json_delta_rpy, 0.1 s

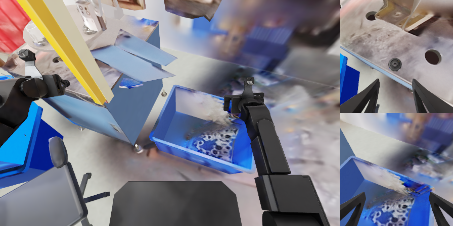R 602 -268 566, 83 -7 -55, 0 -99 12, 99. L 576 429 678, 71 10 -69, 14 -99 0, 51. Base. Camera 218 23 1093, 50 0 -87, 0 -100 0

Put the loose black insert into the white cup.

{"left": {"position": {"x": 3.0, "y": 0.3, "z": -0.1}, "rotation": {"roll": 0.1, "pitch": -0.3, "yaw": -0.3}, "grip": 0.50}}
